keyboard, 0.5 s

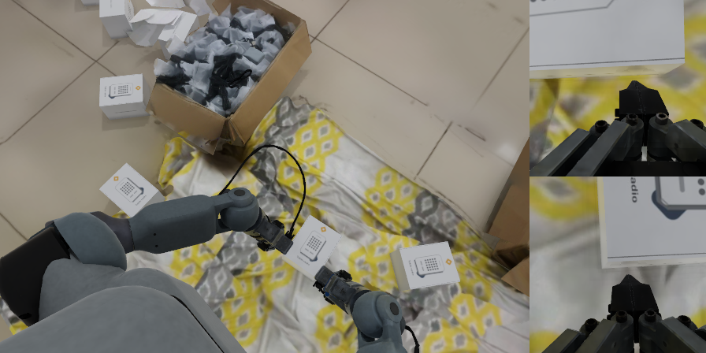R 169 1122 116, -24 90 36, 57 -17 80, 0. L 58 1128 205, 40 91 -13, -58 14 -80, 0. Camera 1181, 0 93 36, 100 0 0

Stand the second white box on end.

R> a8 r1 w9 L> d5 r3 s11 k1
